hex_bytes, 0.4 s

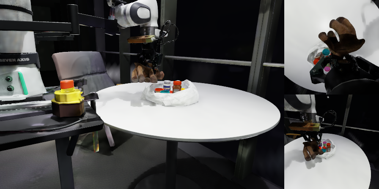R 39 136 958, 2 100 -1, -82 2 58, 47. Camera 296, 0 26 97, 100 0 0

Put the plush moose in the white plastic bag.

5E97448077FC806A50E45
